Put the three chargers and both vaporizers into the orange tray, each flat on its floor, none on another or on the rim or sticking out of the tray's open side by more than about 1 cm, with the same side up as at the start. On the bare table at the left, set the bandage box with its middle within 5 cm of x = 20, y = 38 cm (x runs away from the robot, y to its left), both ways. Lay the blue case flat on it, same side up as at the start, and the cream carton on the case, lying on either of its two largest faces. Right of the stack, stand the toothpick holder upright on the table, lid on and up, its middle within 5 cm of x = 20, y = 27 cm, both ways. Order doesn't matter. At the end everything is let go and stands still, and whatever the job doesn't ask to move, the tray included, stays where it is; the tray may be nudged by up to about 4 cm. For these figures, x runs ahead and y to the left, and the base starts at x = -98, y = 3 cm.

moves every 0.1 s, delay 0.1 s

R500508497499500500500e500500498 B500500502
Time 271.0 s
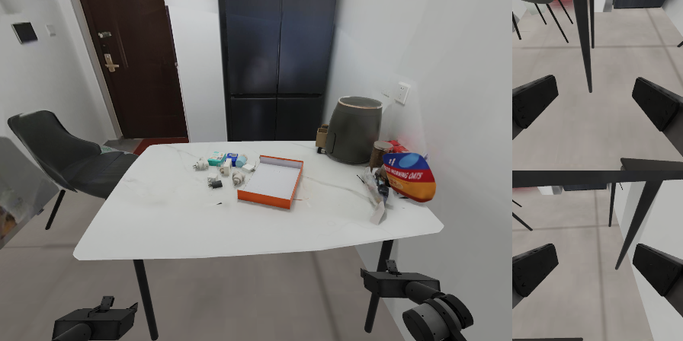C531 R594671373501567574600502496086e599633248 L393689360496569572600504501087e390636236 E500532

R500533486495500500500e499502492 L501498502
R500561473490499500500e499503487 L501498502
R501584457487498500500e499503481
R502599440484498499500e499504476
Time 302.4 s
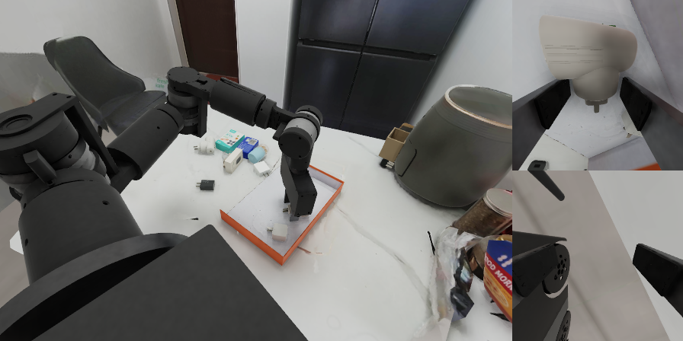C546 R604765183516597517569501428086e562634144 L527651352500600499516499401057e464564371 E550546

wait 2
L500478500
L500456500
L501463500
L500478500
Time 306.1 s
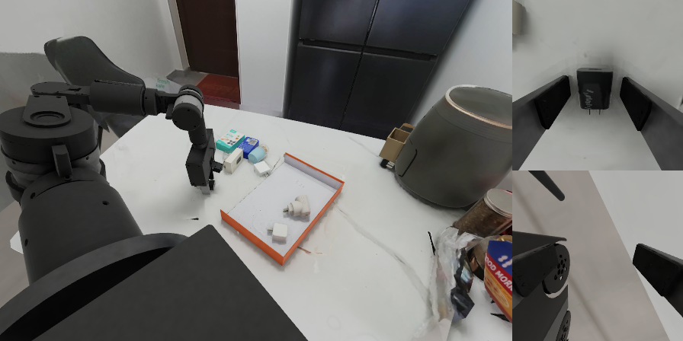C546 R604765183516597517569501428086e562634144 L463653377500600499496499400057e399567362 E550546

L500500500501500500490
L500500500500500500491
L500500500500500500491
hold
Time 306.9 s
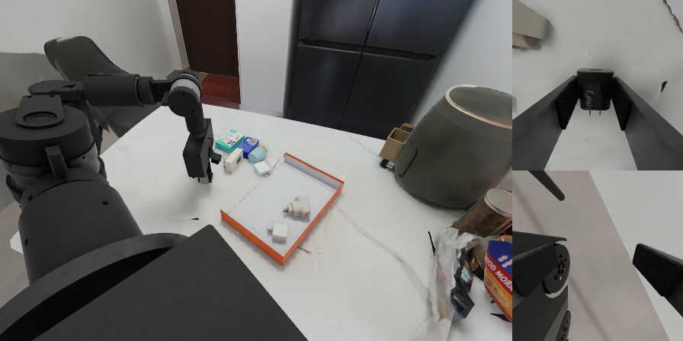C546 R604765183516597517569501428086e562634144 L463643377500600500497500400035e399567362 E550546

hold
hold
L506502499499502499490e504501502
L523505497498510498490e517503510
L544508493498519498490e536504520
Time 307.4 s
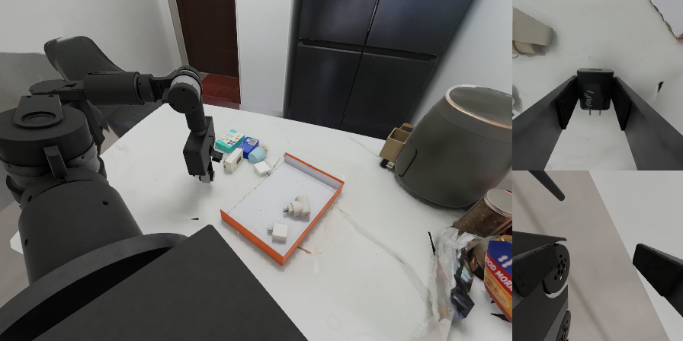C546 R604765183516597517569501428086e562634144 L464643377500600499495499400035e399567362 E550546

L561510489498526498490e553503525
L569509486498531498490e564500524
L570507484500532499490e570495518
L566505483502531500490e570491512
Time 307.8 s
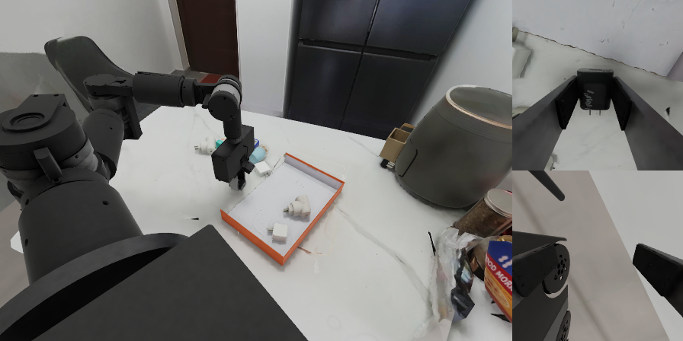C546 R603759186516597517569501428086e561628148 L492641376502600495452497412035e423561376 E550546

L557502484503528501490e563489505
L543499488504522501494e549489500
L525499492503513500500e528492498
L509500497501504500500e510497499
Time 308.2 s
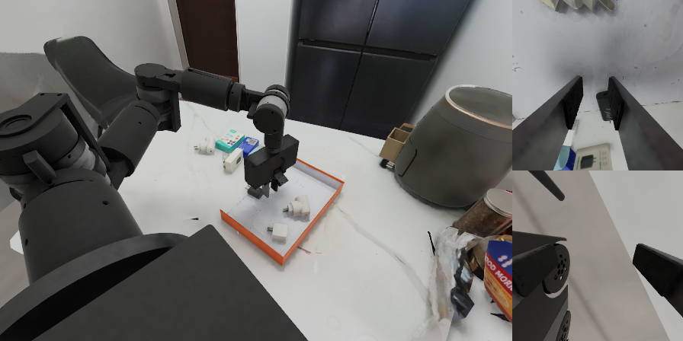C546 R604765183516597517569501428086e562634144 L513648366500600499424499436027e446564374 E550546

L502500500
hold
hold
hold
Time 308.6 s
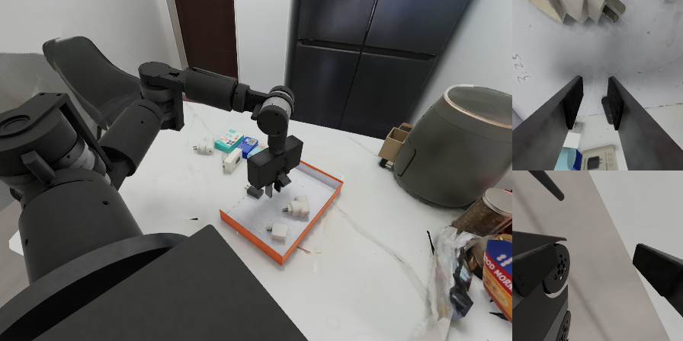C546 R604765183516597517569501428086e562634144 L514648366500600500423500437027e448563374 E550546

L495498501500497500509
L490497503500493500509
L489498504500492500500
L491498503500494500500
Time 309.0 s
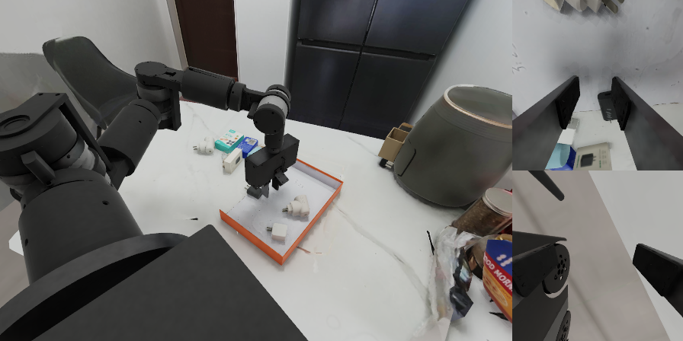C546 R604765183516597517569501428086e562634144 L512648367500600500427499432035e446563374 E550546

L492498502500495500510
L493498502500494500510
L493498502500495500500
L494498503500496500500
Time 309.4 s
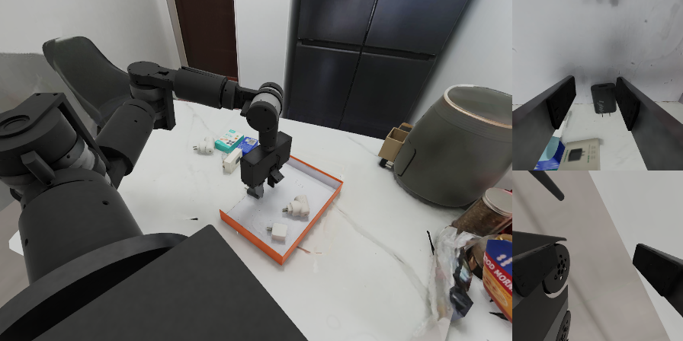C546 R604765183516597517569501428086e562634144 L508647368499600499433499426044e442563375 E550546

L495498503500496500500
L495499501500496500500
L496499501500497500500
L496499501500498500511
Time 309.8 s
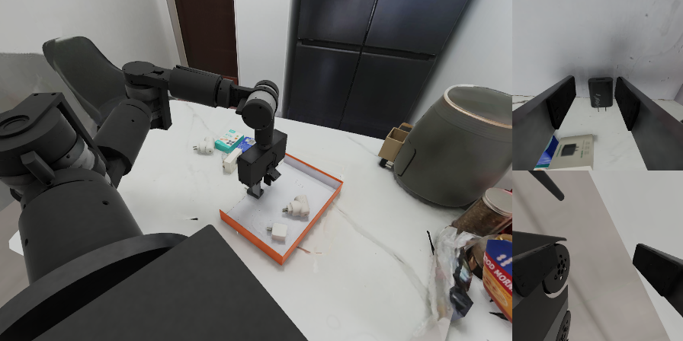C546 R604765183516597517569501428086e562634144 L506646369500600499437499422044e440563375 E550546

L496499501500497500511
L497499501
L497499501500498500500
L497499501500497500500e496506500
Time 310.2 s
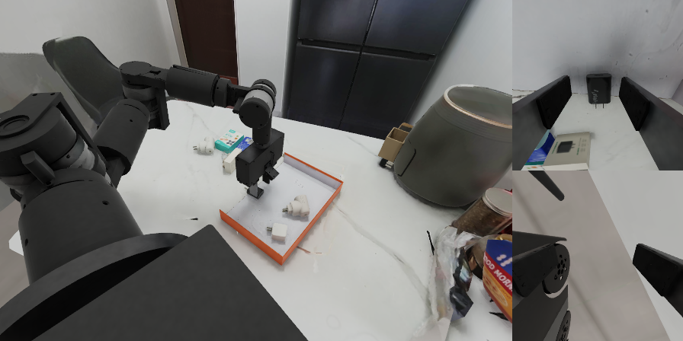C546 R604765183516597517569501428086e562634144 L504646369499600499440499420055e438563375 E550546

L498500501e497506500
L497501501500498500500
L497499501
L497499501500498500500
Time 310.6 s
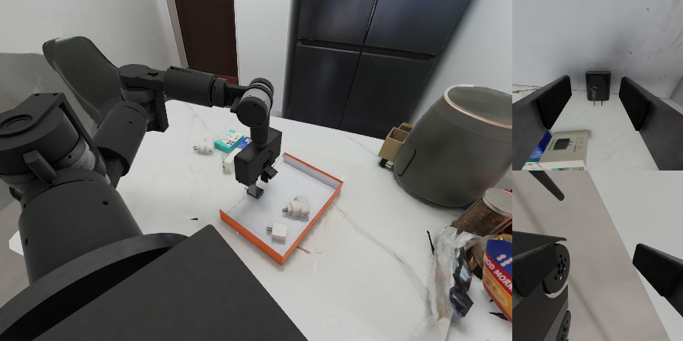C546 R604765183516597517569501428086e562634144 L504646369500600499442499418055e437564374 E550546

L498499501
L498499501500498500500
L498499501
L497499501500498500500
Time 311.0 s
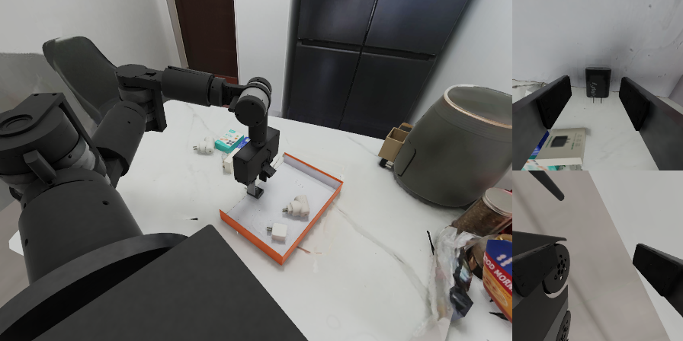C546 R604765183516597517569501428086e562634144 L502645370500600499445499416055e436564374 E550546

L497500501
hold
hold
hold
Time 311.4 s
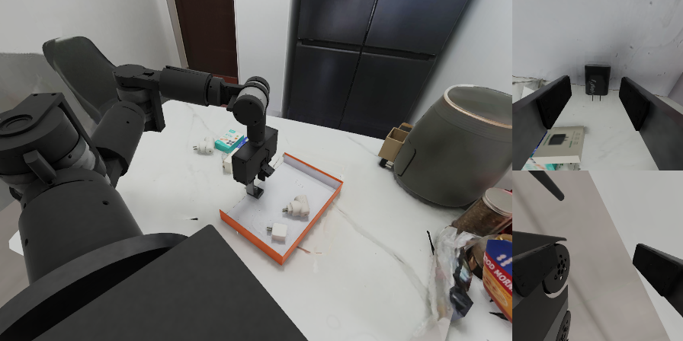C546 R604765183516597517569501428086e562634144 L501645370500600499446499416055e435564374 E550546

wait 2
L499505499
L499511499500502500500
L499514499500503500500
L499510499
L499510500
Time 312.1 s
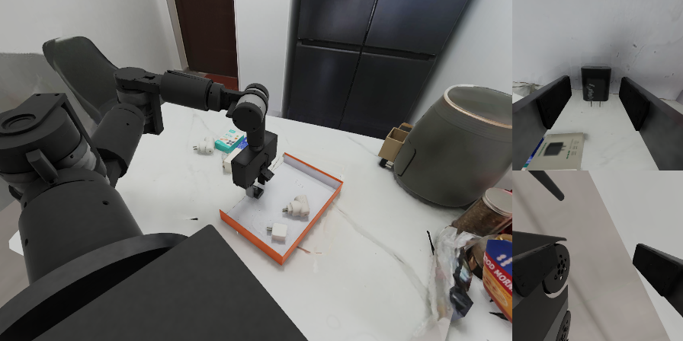C546 R604765183516597517569501428086e562634144 L501649370500600499445500417055e435566374 E550546

L500512500
L500510500
L500504500500500500470
L500501500500500500470
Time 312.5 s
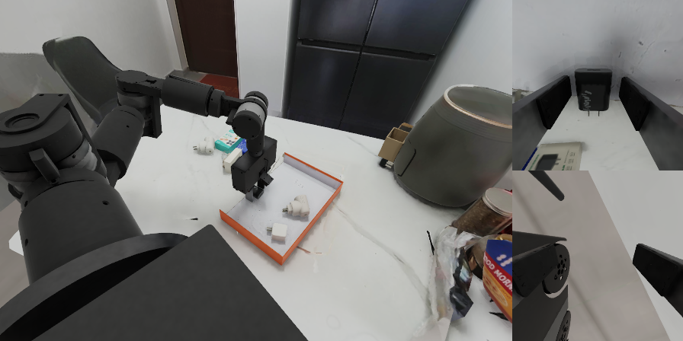C546 R604765183516597517569501428086e562634144 L501653370500600499444499417055e435567374 E550546

L500500500500501500490
L500500500500501500491
L500500500500500500491
L500477500
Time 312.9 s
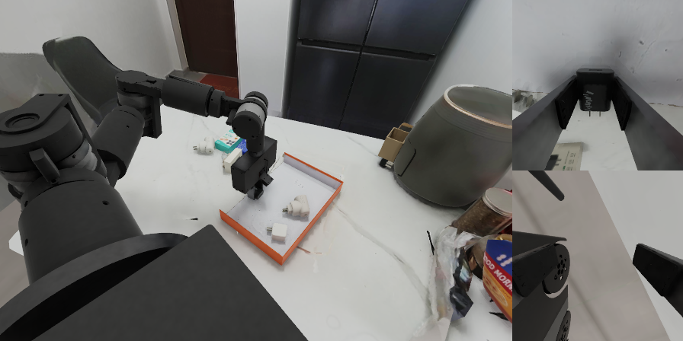C546 R604765183516597517569501428086e562634144 L501653370500600499444499417035e435567374 E550546

L500455500
L501471500
L501493500e500502500
Le500505500
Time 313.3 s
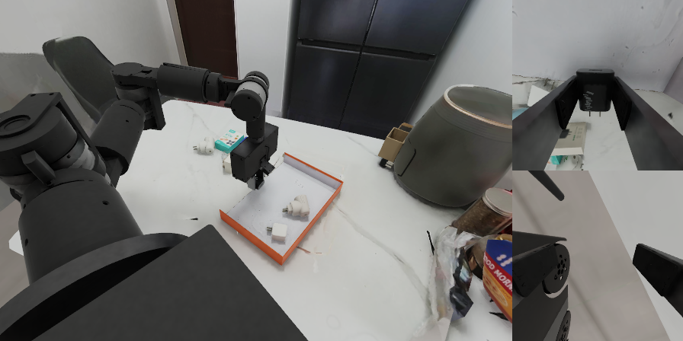C546 R604765183516597517569501428086e562634144 L501642370500600500444500417035e434563374 E550546

hold
hold
hold
L514505497500498500490e514499501
L539516490500495500490e541496500
